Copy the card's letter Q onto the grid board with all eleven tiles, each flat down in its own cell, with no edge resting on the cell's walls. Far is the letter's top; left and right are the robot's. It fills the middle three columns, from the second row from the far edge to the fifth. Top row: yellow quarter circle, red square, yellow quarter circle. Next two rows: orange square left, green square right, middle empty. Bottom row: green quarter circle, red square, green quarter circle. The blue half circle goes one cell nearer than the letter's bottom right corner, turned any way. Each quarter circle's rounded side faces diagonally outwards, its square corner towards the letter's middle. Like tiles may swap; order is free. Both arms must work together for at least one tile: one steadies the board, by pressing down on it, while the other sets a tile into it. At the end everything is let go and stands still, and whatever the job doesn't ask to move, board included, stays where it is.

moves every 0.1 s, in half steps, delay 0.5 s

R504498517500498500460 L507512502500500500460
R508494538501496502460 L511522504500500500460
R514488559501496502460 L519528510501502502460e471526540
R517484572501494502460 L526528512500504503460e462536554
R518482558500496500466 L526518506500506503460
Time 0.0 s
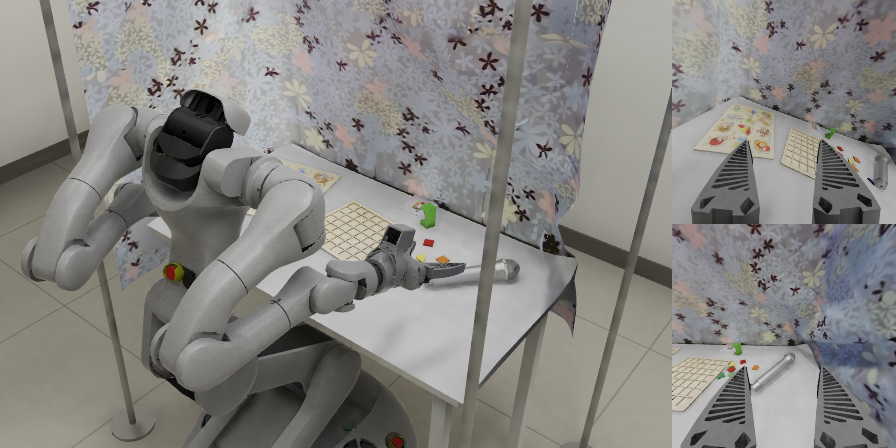C534 R555754606563534570575497434119e433720498 L454761688561538570579468449119e359716557

R519482560500496500489 L525520505500508506460
R521486568498496501500 L525524508496512508473e480540559
R523484577500494500500 L527526511496514511492e479548571
R517486548 L524512506499510508500
R519490547500498500500 L522512505499512508500
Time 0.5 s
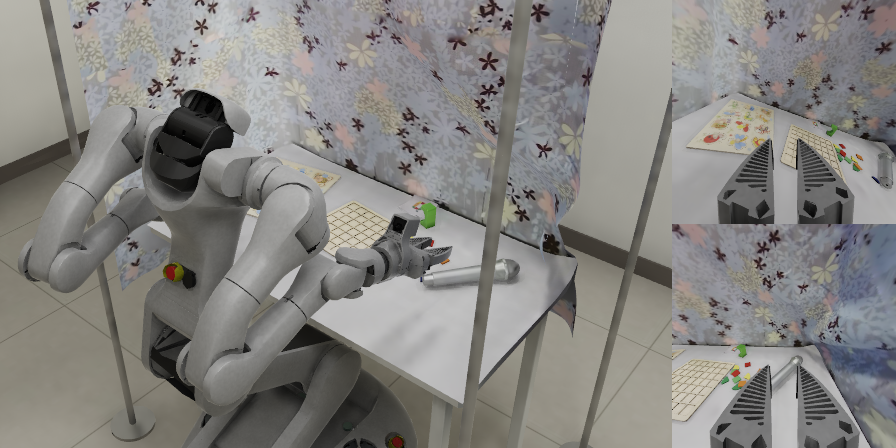C534 R557754618559536572577499437031e442734505 L458767690562539568579468447027e355722564

R518496561495496504500 L524518506499516511500
R524490574497496503500 L532518507500520513500
R520486548 L524510506499514508500
R519490547497498500500 L521512506501514510500
R521498558494498502500 L525518505503516513500
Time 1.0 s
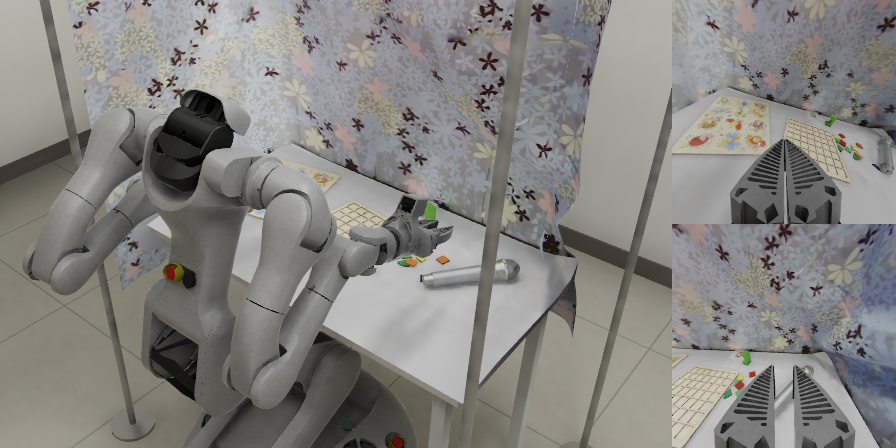C534 R560753632556538574580500440032e458750519 L462773691564546562576474441000e353731576

R525492573494498502500 L529520507504520515500
R519490547 L518512506502512509500e492512562
R518498545500498500500 L515514508503512510500
R509502532494498505500e599506500 L510512505502508509500
R512500545492498506500e661498510 L515514506503512510500
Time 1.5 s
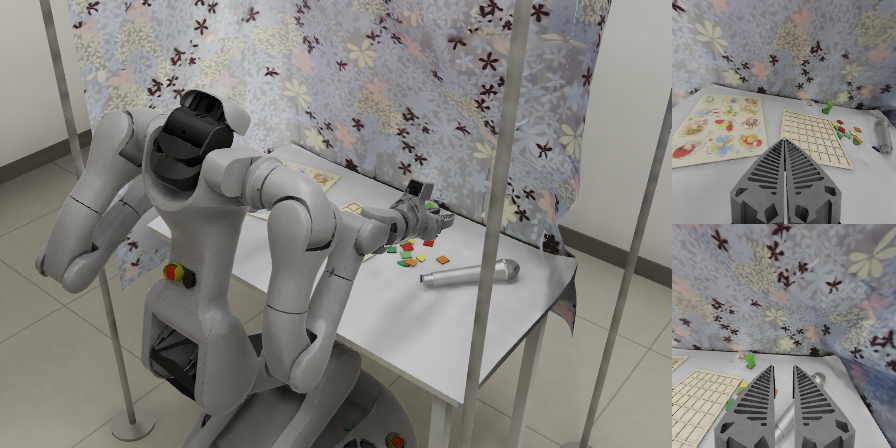C534 R564753647552542574582500442032e472757536 L468777693566553553570482431000e353738589

R526500552487498506500e678488525 L522520505505516512500
R525500542488500505500e651484524 L517516504505514509500
R537500553485498504500e642474550 L512518508506512508500e486490551
R543502566484498506500e630466570 L515524508506512510500
R545500577487496506500e611458582 L523526509506514510500
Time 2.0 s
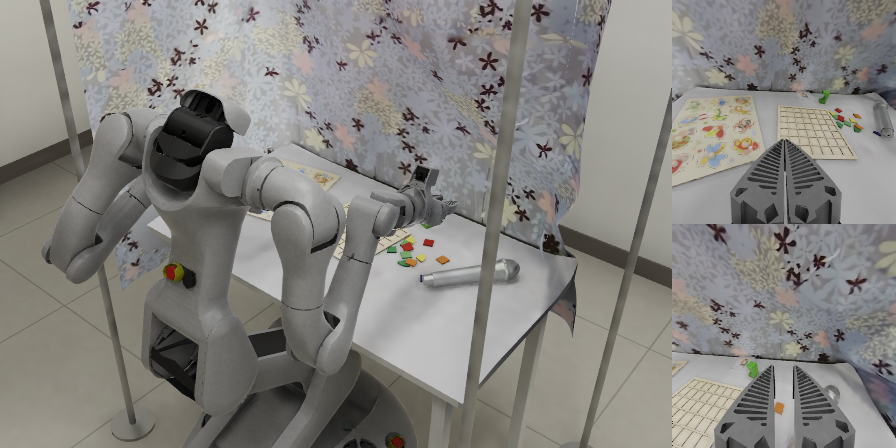C534 R566752658550543575583501444032e486758547 L471780694567557548564489424000e351741604

R536488548494498502500 L515516508505510506500
R522494547493498504500 L508514509505504503500
R512508561488494508500e558460559 L508516506
R520508573485494507500e567448567 L508522506501502502500e496494519
R525496545493498504500 L504514507e496492519
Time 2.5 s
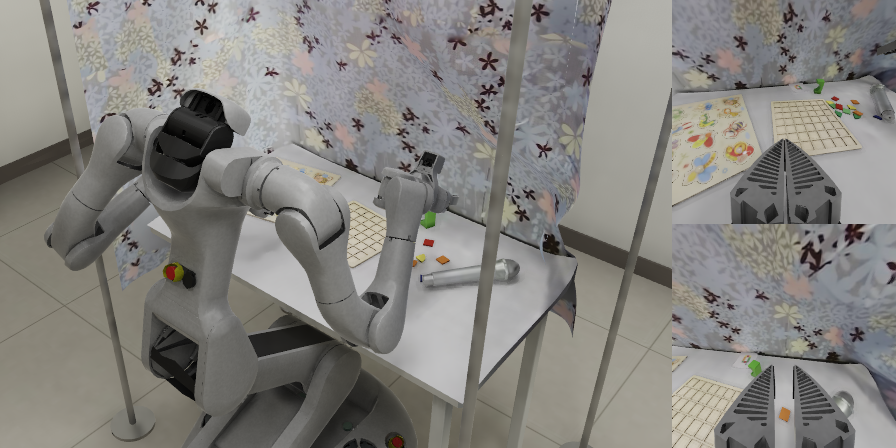C534 R571756672545554571585500447032e510754556 L476786694567561542555497416000e350740615

R513500546493496504500 L504508505
R502518561487492509500e549448548 L504508502
R504520573482492510500e556430560 L504510502
R521498543491498505500 L501506502
R510502539487492506500
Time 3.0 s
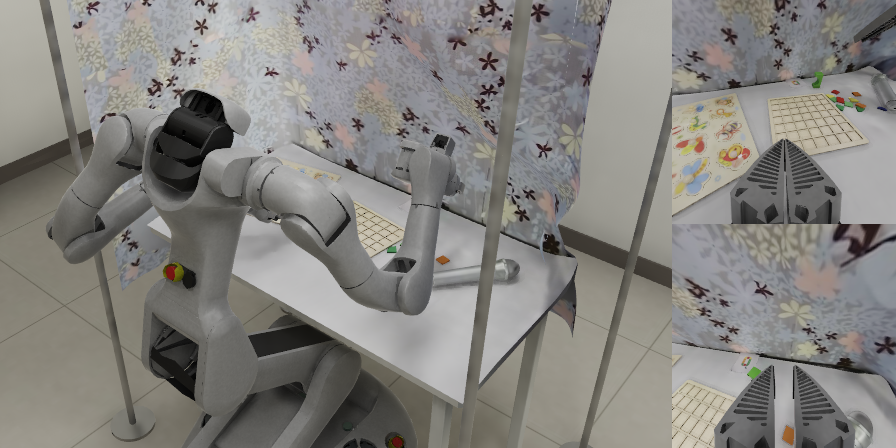C534 R575758684540562567586500449032e523745570 L478791696567562542553500415000e349739620

R493524545476486512500
R489520533473478512500e561398550
R489504515477474509500e572394526
R506494495481476506500
R504486492484474503500
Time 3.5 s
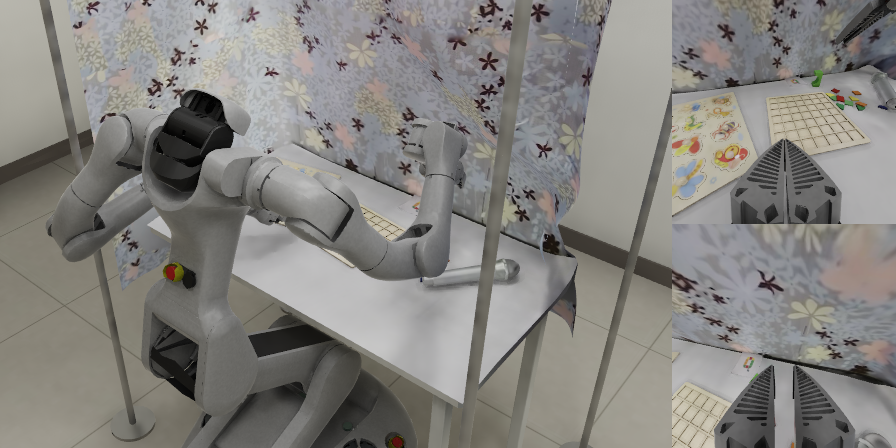C534 R575764696531573561589500455032e533731581 L479792696568561541552499415000e349739621

R494492481483470501500e545412501
R495484478484470500500
R508474494494484500500
R500478494499488498500
R491496487496486498500e521462488
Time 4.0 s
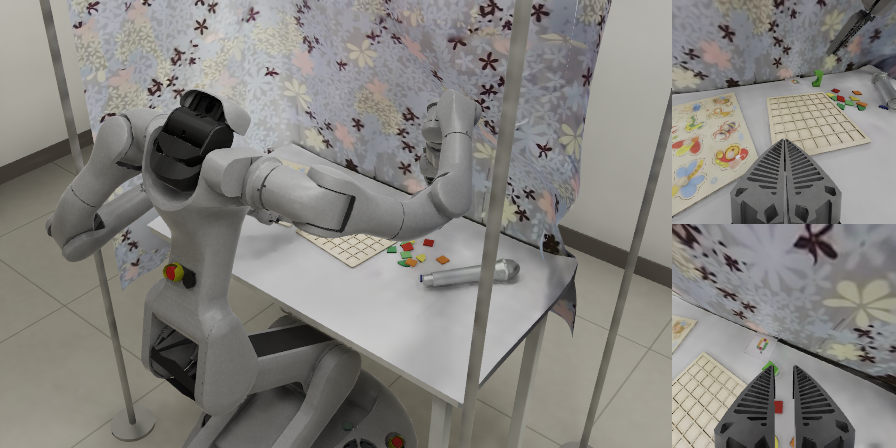C534 R567773699510588547598501478032e544712589 L479792696567561541552500415000e349739621

R490496488494486500500e521456490
R497478500499488498500
R501482502500494497500
R499490498499494498500
R495496494498494501500e512470492
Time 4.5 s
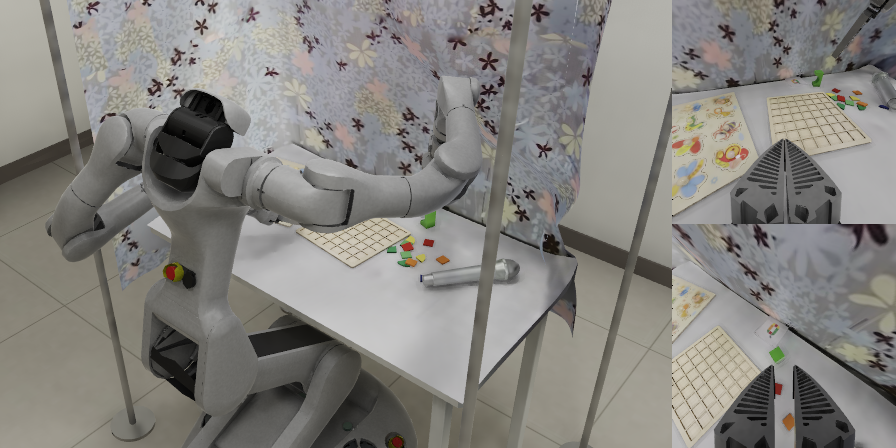C534 R564774693501592538600500497032e550699588 L478792696567561541552500415000e349739621

R495496494499494498500e514466488
R497482503502494499500
R496486501500494500500
R497494500
R501496502
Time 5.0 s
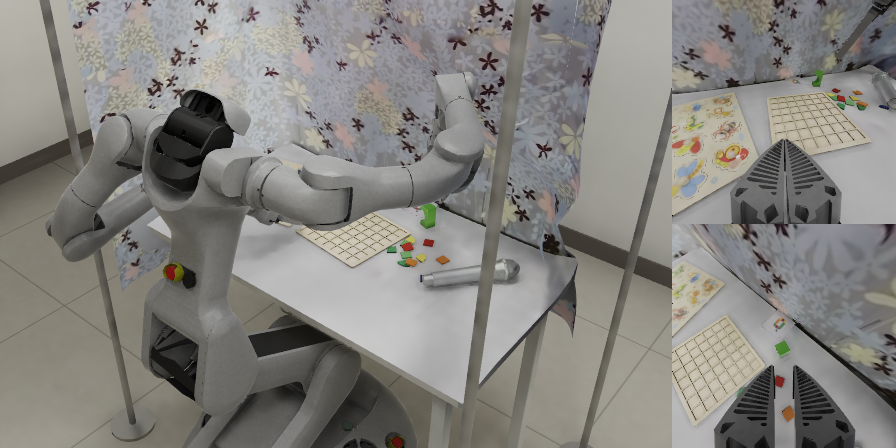C534 R562773690498594535600500505032e553693587 L478792696567561541552500415000e349739621

Re505484496
Re505484496
R503488510
R502492506
hold
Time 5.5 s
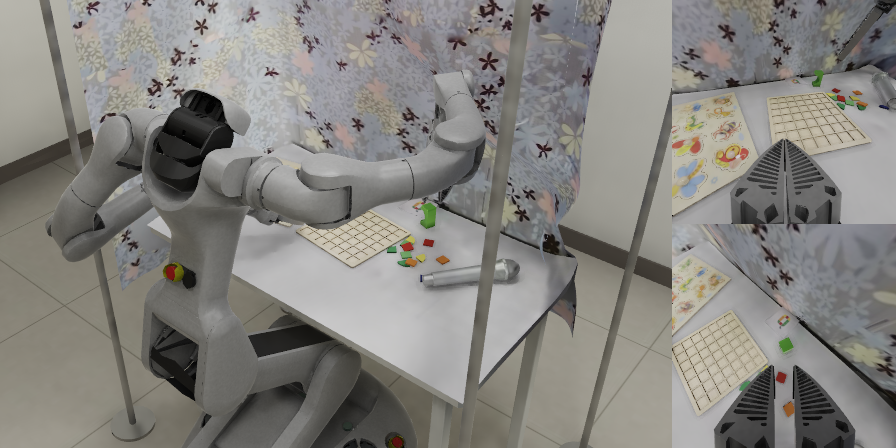C534 R561772689497594535600501508032e554689586 L478792696567561541552500415000e349739621

R500504497
hold
hold
hold
hold
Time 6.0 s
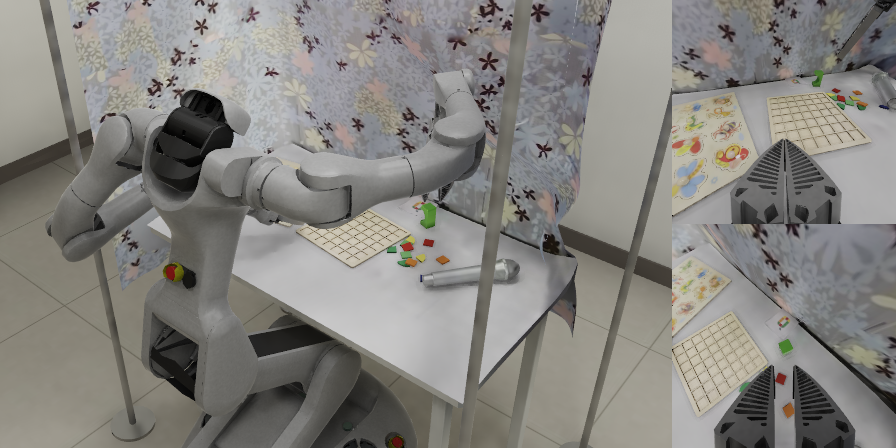C534 R561771691497593536600500508032e554687586 L478792696567561541552500415000e349739621

R495500504502498499500e500498500
R482502510502492499500e498492504
R464506520500484497500e495484512
R446506530502478496500e490476519
R438506532500472494500e488468520
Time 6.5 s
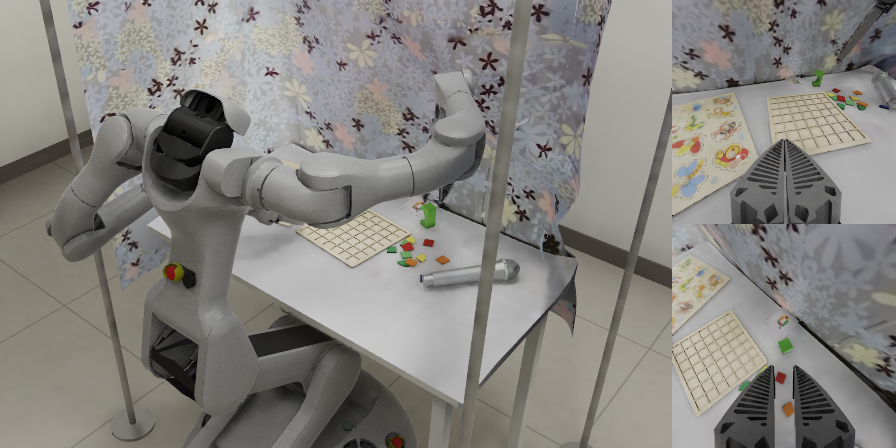C534 R561772690497593535600500508032e554687586 L478792696567561541552500415000e349739621

R430510523500466494500e487460522
R436514515499462493500e487454522
R445516500495460491500e484448521
R460516484492458488500e481442521
R477516467490458488500e481436518
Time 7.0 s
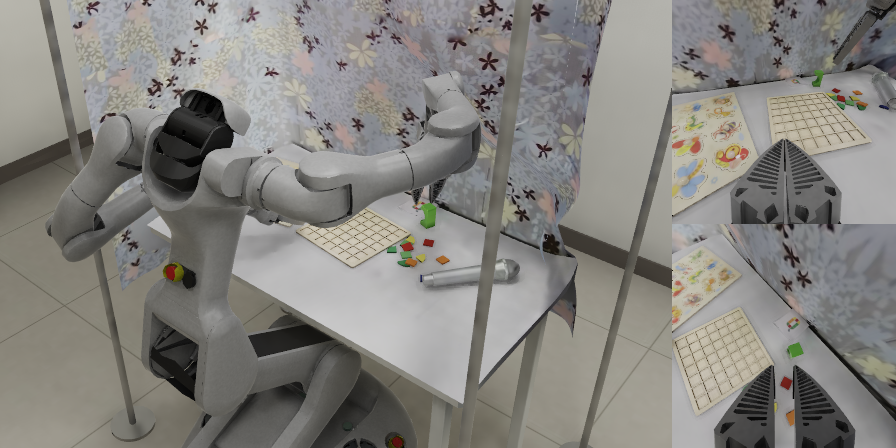C534 R551776693494594533597498525032e553682588 L478792696567561541552500415000e349739621

R498514452485462489500e479434515
R519506442484464487500e478434514
R535496436483468486500e478434508
R547488431481472487500e478438505
R551484433482478489500e480444504
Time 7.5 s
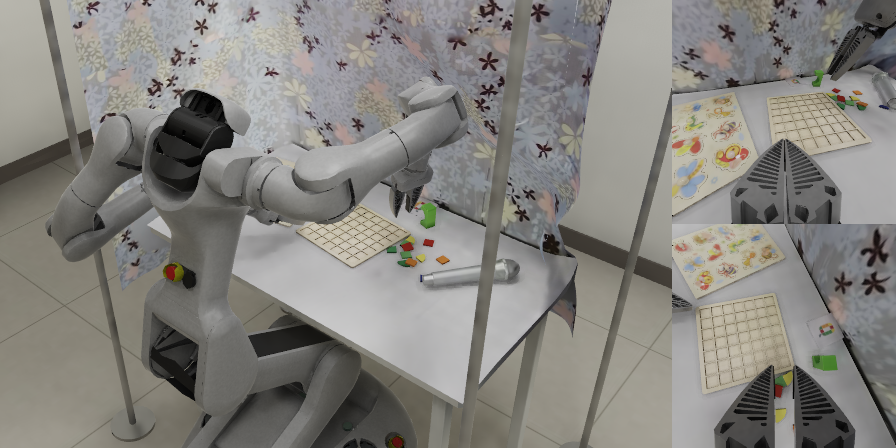C534 R541784688491597524585495553032e550671592 L478792696567561541552500415000e349739621

R547480441485482489500e482452500
R536480456488488492500e486464499
R523484475493492495500e490478501
R511492491e496490501
R502496499
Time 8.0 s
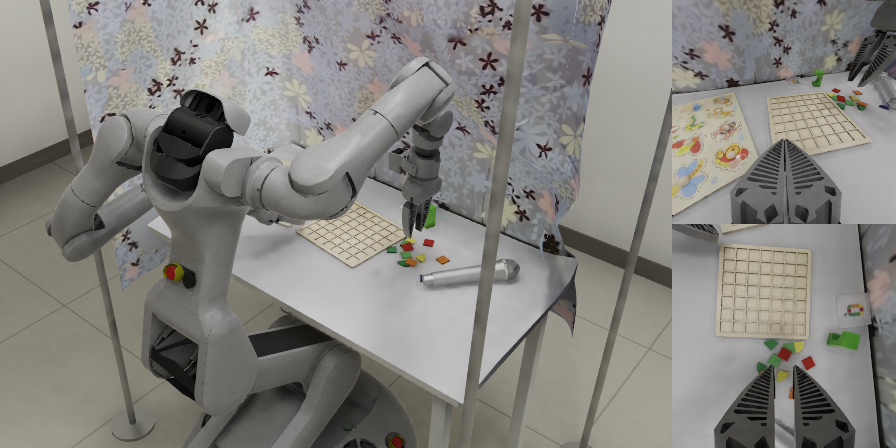C534 R552785669497600506569498572032e546657594 L478792696567561541552500415000e349739621

hold
hold
hold
R501504504498502501500 L505510503
R505508512500506500500 L510522505
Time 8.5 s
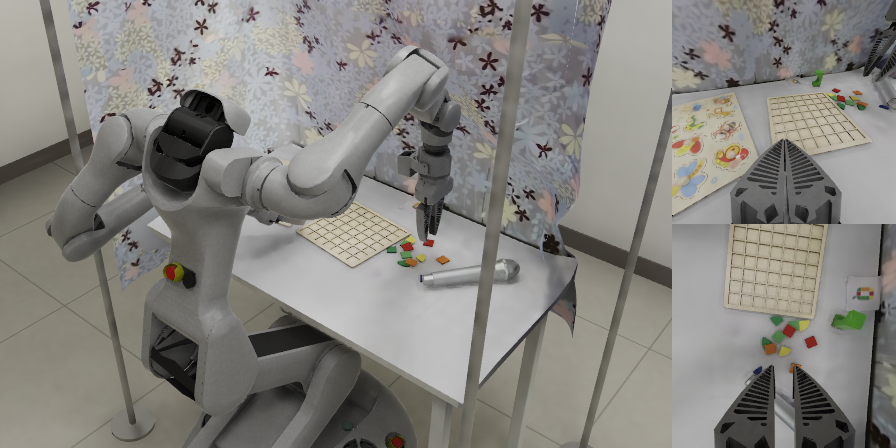C534 R556782663500600500565500576032e544651594 L478792696567561541552500415000e349739621

R502514514501516502500 L512524511
R499514514501524502500 L512520511
R500514516501532502500 L508512509
R501516517503536503500 L502504506
R503516516503538503500 L498502504
R502516514503540503500 L498502501
R500516513503540503500 L497506500
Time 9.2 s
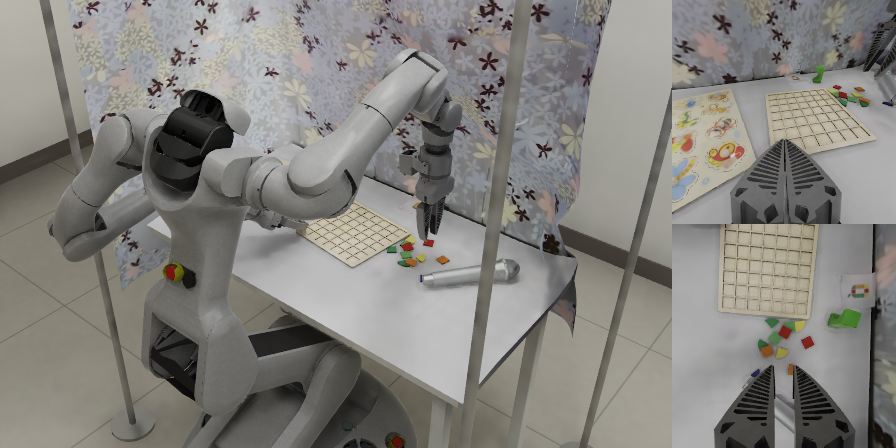C534 R557783666500600501574499567032e544655595 L480798696567562541552500415000e350740622

R502518512503538503500 L499506498
R502516512503538503500 L499504498
R502516509503540500500 L499502496
R502516509503540500500 L499502496
R501516507503538503500 L500502497
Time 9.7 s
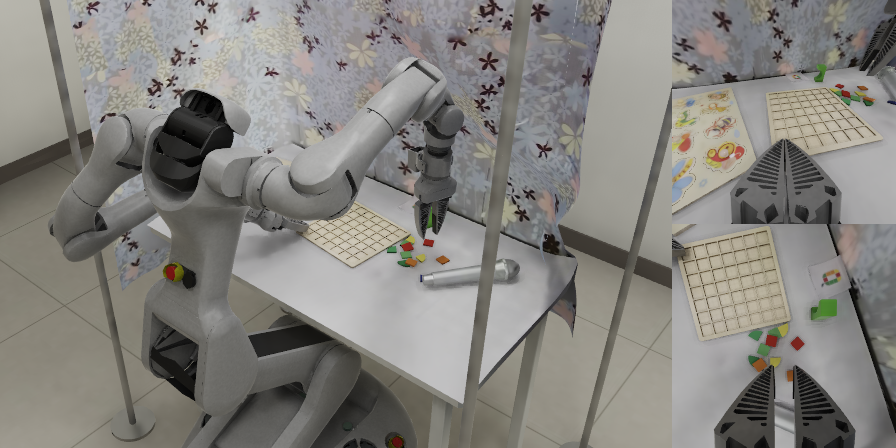C534 R558786671498600506592500540032e543661598 L480798697567561542553500415000e350740622

R502518509503538503500
R502518509503540500500
R499518508503538500500
R501518507501534502500
R500514503501522502500
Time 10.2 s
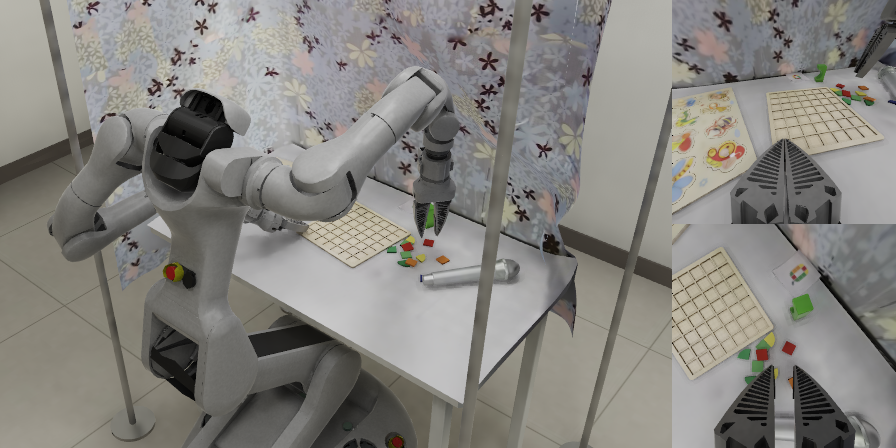C534 R559788675500600510600499510032e544667599 L480798697567561542553500415000e350739622

R497512503500516500500
R494512505501516502500
R495512507501514502500
R497512505500508500500
R498512507500506500500
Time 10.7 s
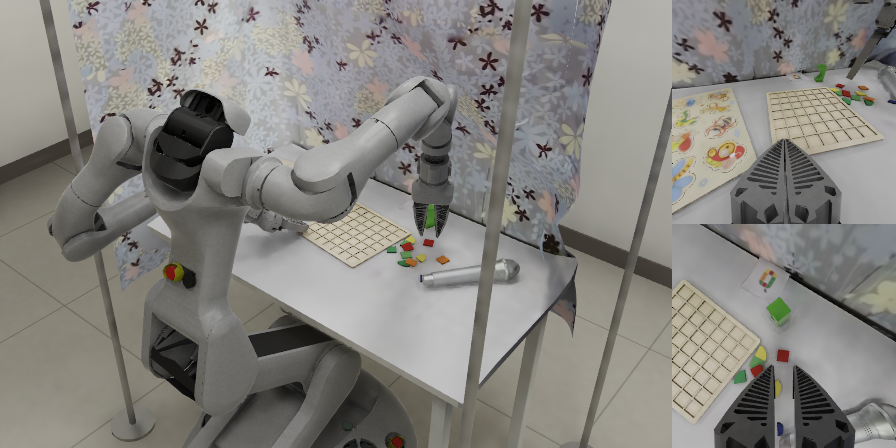C534 R560791678503599513598499480032e544672599 L480798697567561542553500415000e350739622

R494514505
R493510501
R493506498
R493504498
R493504498
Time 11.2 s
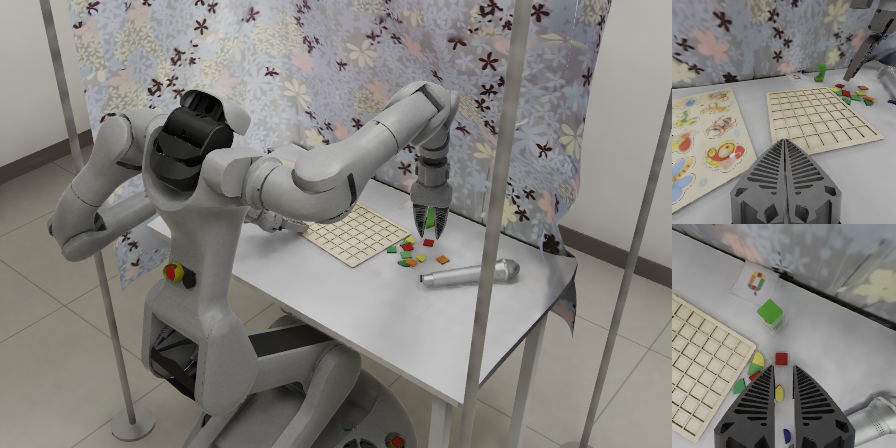C534 R560793680505599513596499471032e544675600 L480798697567561542553500415000e350739622

R492504496
R493504495
R495502497
R495502497
R496502498
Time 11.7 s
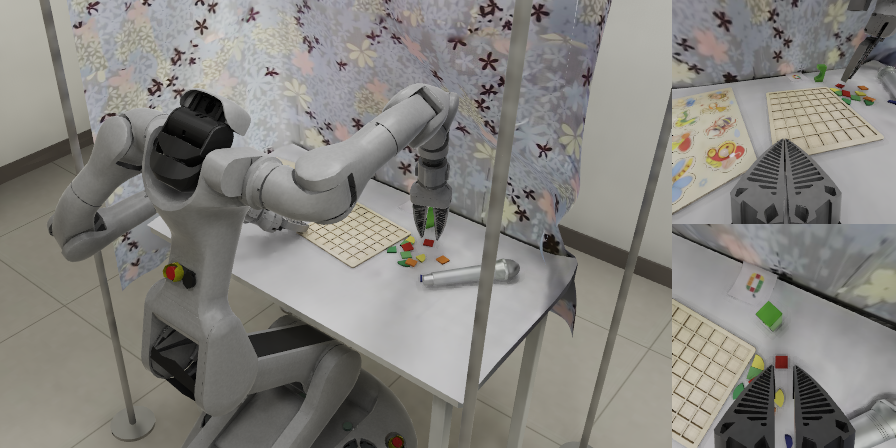C534 R560794681505599513596499470032e543676600 L480798697567561542553500415000e350739622

hold
hold
hold
R502508509 L499502498
R503514516
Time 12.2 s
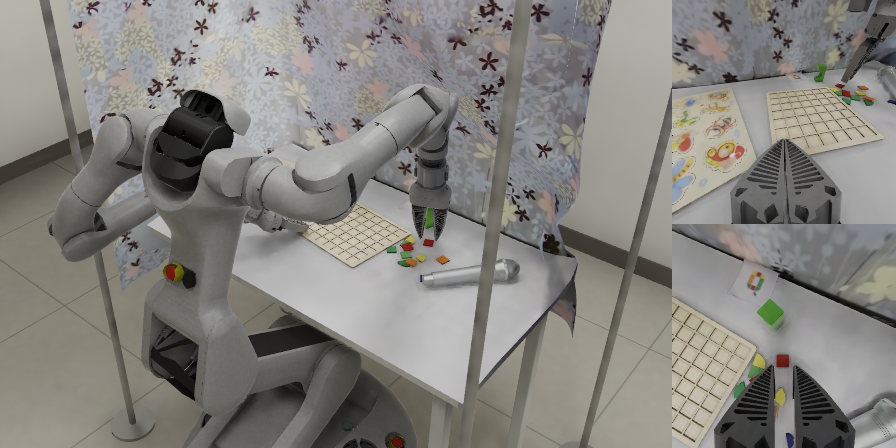C534 R559794680504599513596500470032e543677601 L480798697567561542553500415000e350739622

R507516515
R505512506
R506512500
R507512499 L499504498
R508514501 L499504498
R507514499
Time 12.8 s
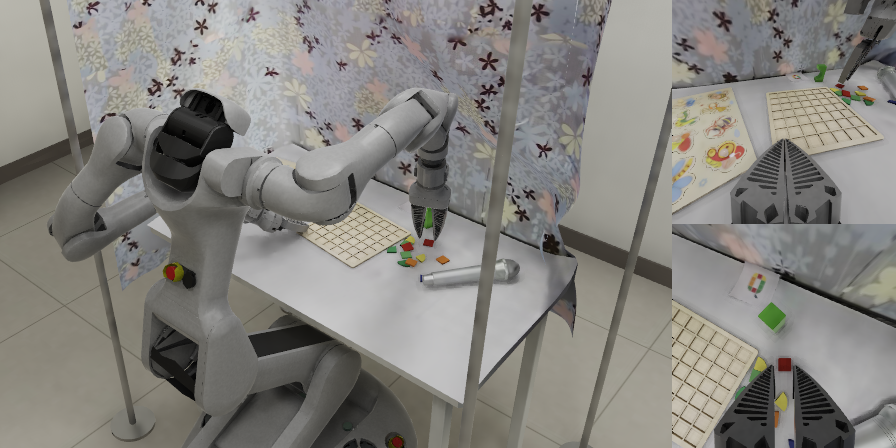C534 R559796683503599514595501470032e541680602 L480798697567561542553500415000e350739622

R506514500
R507508499
R506506498 L499504498
R507506496 L499504498
R507504496 L499504498
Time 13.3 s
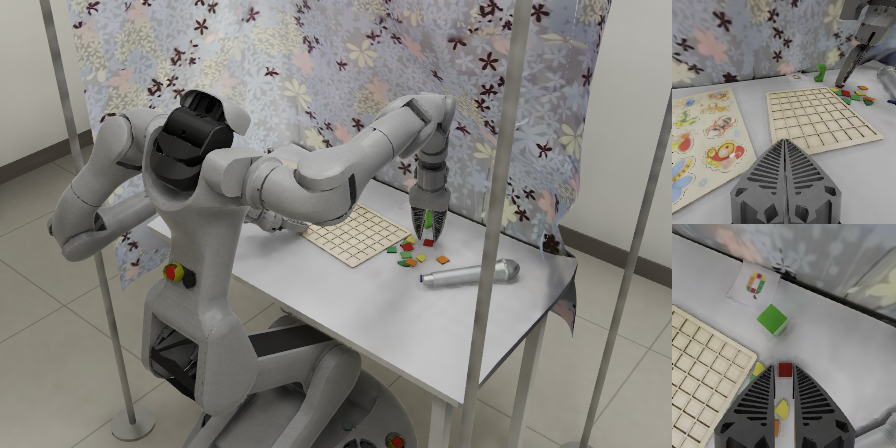C534 R559799684503599513595501470032e539685604 L480798697567561542553500415000e350739622

R507502496 L499504498
R506500498 L499504498
R507500496 L499504498
R507500496 L499504498
R508498501 L499504498
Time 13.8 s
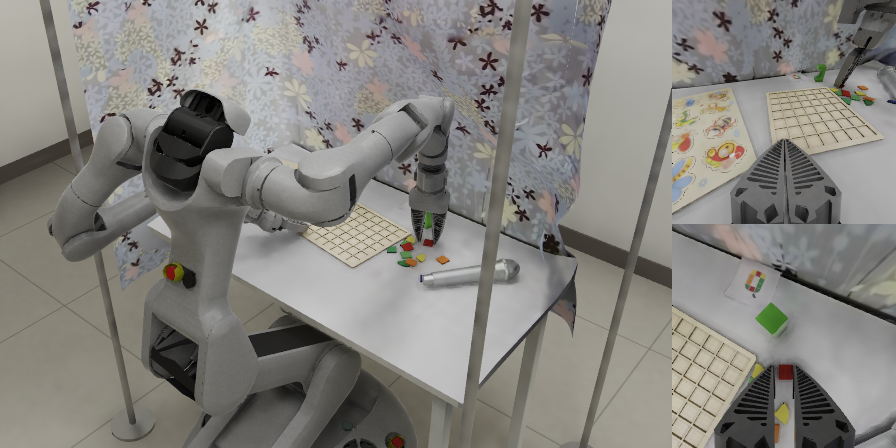C534 R559800684503599513595501470032e537687605 L480798697567561542552500415000e350739622

R507498502 L499504498
L499504498
R497502497 L499504498
R497502497 L499504498
L499504498
L499504498
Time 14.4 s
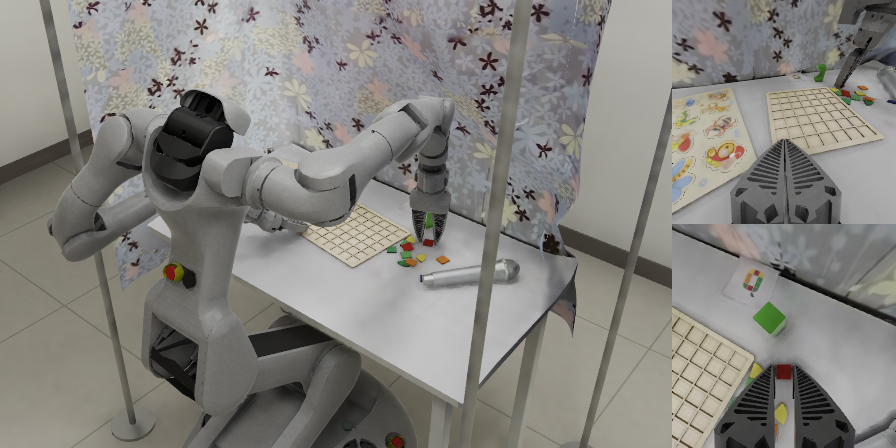C534 R561800684505599513595500470032e537687605 L480798697567561542552500415000e350739622

L499504498
L499504498
L499504498
L499504498
R500502503 L499504498
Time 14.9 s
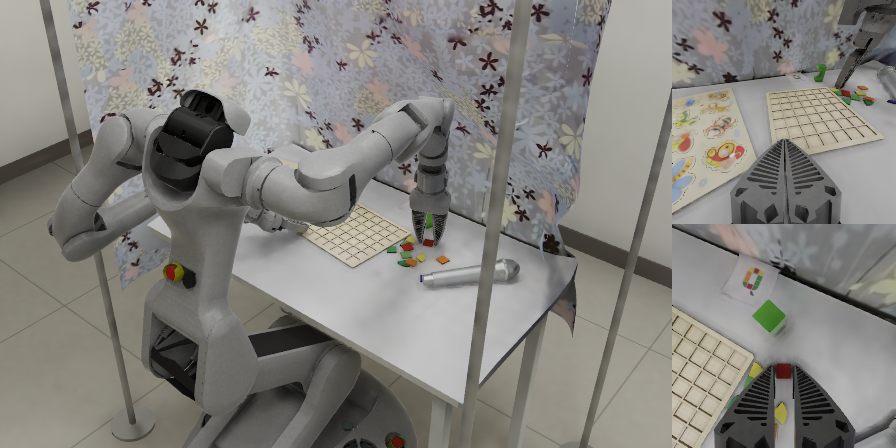C534 R560801684504599513596499470032e537687605 L480798697567561542552500415000e350739622

L499504498
L499504498
R497504497 L499504498
R497504497 L499504498
L499504498
L499504498
L499504498
L499504498
L499504498
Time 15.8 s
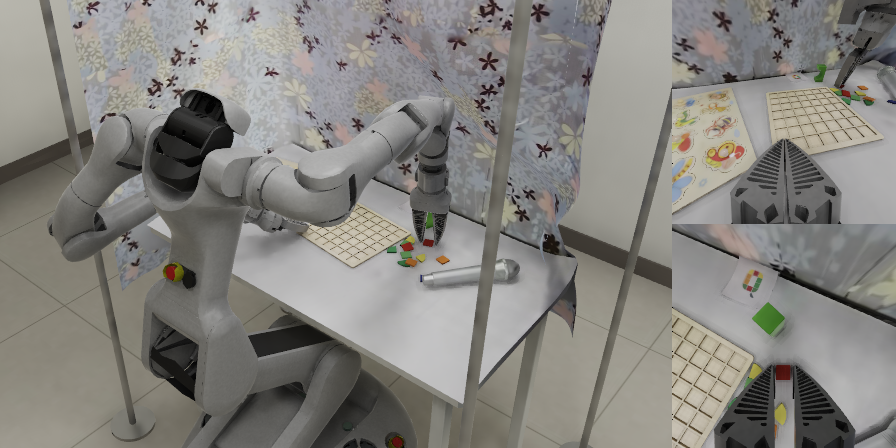C534 R560800684504599513596500470032e537687605 L480798697567561542552500415000e350739622

L499504498
L499504498
R500502500 L499504498
L499504498
L499504498
L499504498
L499504498
L499504498
L499504498
L499504498
L499504498
L499504498
L499504498
R500500500 L499504498
R500498500 L499504498
R500498500500500500488 L499504498
R500498500500500500488 L499504498
R503498500500500500492 L499504498
L499504498
L499504498
L499504498
L499504498
L499504498
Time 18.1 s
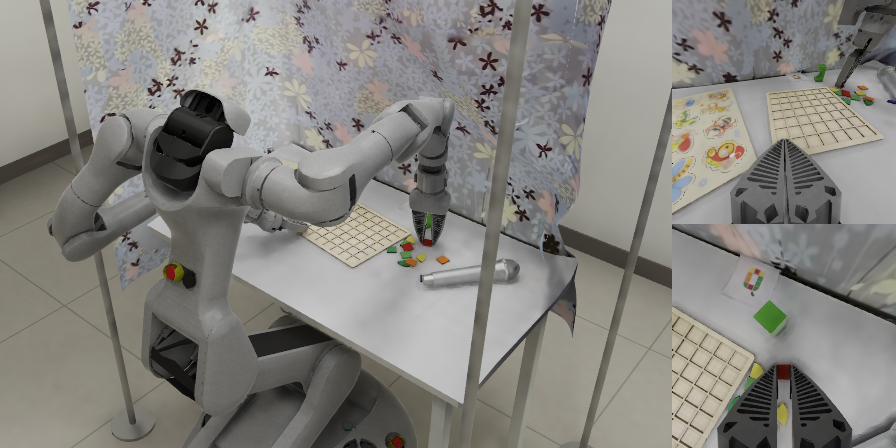C534 R560801684504599513596500470022e537687605 L480798697567561542552500415000e350739622

L499504498
L499504498
L499504498
L499504498
L499504498
L499504498
R493490501500500500495 L499504498
R484480503500500500508 L499504498
R458470512503496500500 L499504498
R439470518503492500500 L499504498
R458476515 L499504498
R458482515503484500500 L499504498
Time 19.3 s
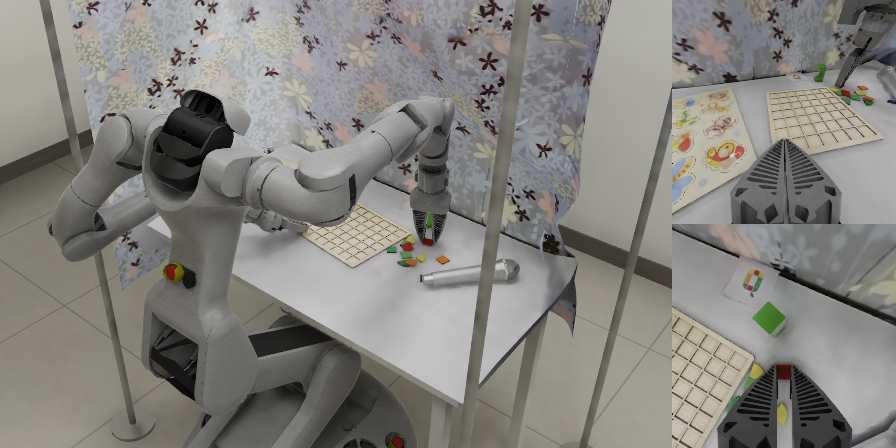C534 R560801683504599512596500471022e538686605 L480798697567561542552500415000e350739622

R438486516503470500500 L499504498
R450488516503476500500 L499504498
R458488515503476500500 L499504498
R450490516502468499500 L499504498
R438490516501462502500 L499504498
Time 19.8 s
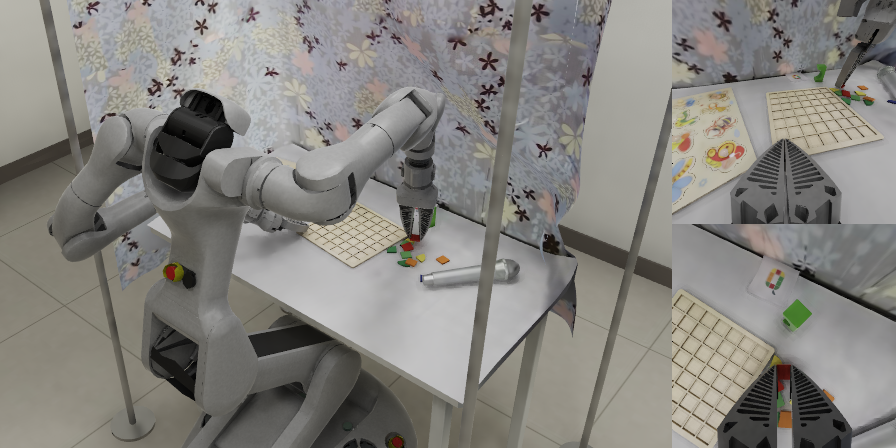C534 R550797684503599512597500477022e539679604 L480798697567561542552500415000e350739622

R438492516501460502500 L499504498
R440492516503460500500 L499504498
R440494516503460500500 L499504498
R442494515503460500500 L499504498
R444496514503460500500 L499504498
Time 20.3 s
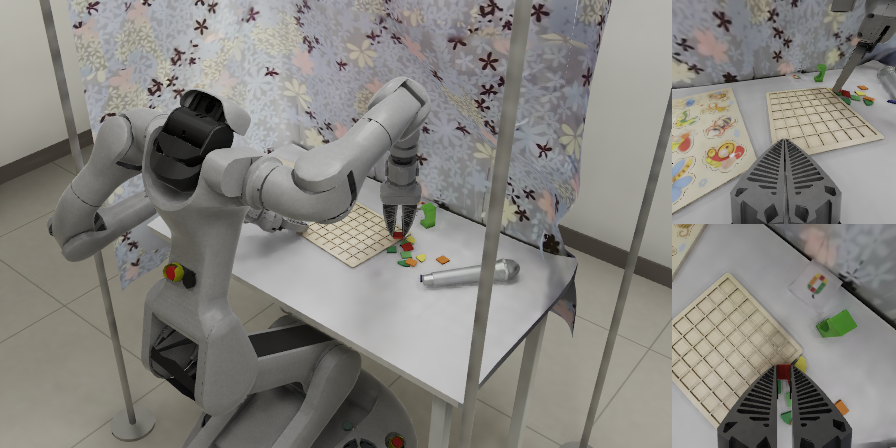C534 R536795686499599512600500508022e536673606 L480798697567561542552500415000e350739622

R442498512501460502500 L499504498
R442500512500462500500 L499504498
R445502512502466499500 L499504498
R452502512503470500500e490510506 L499504498
R462500508501476502500e497514503 L499504498
